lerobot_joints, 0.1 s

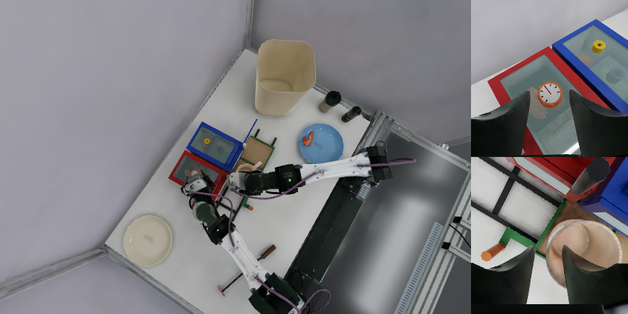R joints 41 119 96 -29 3 4, 398 33 105, 51 37 -77, 59 -81 0, 36. L joints -14 123 84 26 17 3, 584 109 149, 83 -51 -22, -52 -85 0, 53. Camera 405 95 986, 10 -15 -98, -84 -54 0
{"right_j1.pos": 41.1, "right_j2.pos": 119.2, "right_j3.pos": 96.5, "right_j4.pos": -28.7, "right_j5.pos": 2.6, "right_j6.pos": 4.0, "right_grip.pos": 42, "left_j1.pos": -14.4, "left_j2.pos": 122.9, "left_j3.pos": 83.9, "left_j4.pos": 25.9, "left_j5.pos": 16.9, "left_j6.pos": 3.3, "left_grip.pos": 61}

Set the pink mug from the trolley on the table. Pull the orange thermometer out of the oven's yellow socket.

{"right_j1.pos": 41.1, "right_j2.pos": 119.2, "right_j3.pos": 96.5, "right_j4.pos": -28.7, "right_j5.pos": 2.6, "right_j6.pos": 4.0, "right_grip.pos": 0, "left_j1.pos": -14.4, "left_j2.pos": 122.9, "left_j3.pos": 83.9, "left_j4.pos": 25.9, "left_j5.pos": 16.9, "left_j6.pos": 3.3, "left_grip.pos": 14}
